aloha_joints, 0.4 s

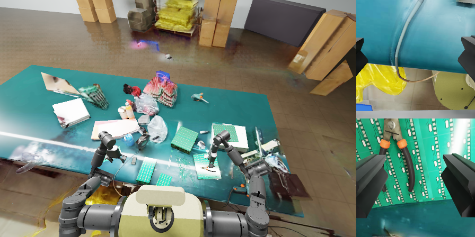R joints -31 65 42 -82 55 112 -49, 444 -312 76, -1 -4 -100, 100 -2 -1, 50. L joints -125 -80 112 -111 -35 140 -40, 389 416 123, -8 0 -100, 2 -100 0, 78. Camera -65 -49 1236, 64 1 -77, 5 -100 2
[-2.178, -1.390, 1.948, -1.932, -0.603, 2.447, -0.696, 1.00, -0.545, 1.129, 0.734, -1.433, 0.955, 1.949, -0.858, 0.64]

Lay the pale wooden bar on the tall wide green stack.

[-2.178, -1.390, 1.948, -1.932, -0.603, 2.447, -0.696, 1.00, -0.520, 1.110, 0.727, -1.406, 0.941, 1.936, -0.904, 0.67]
